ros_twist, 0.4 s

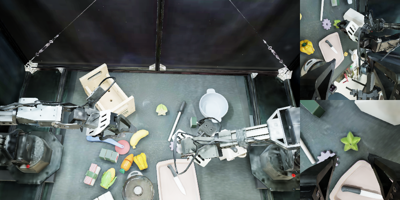R 38 -143 53, 24 -24 -94, -70 -72 1, 58. L 27 90 266, 5 -82 -57, -4 -58 82, 58. Camera -238 18 1021, 45 1 -89, 3 -100 0

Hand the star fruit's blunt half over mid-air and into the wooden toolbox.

right_twist: {linear: {x: 0.009, y: -0.010, z: -0.041}, angular: {x: 0.00, y: 0.00, z: 0.00}}
right_gripper: {position: 0.058}
left_twist: {linear: {x: 0.000, y: 0.000, z: 0.000}, angular: {x: 0.00, y: 0.00, z: 0.00}}
left_gripper: {position: 0.058}
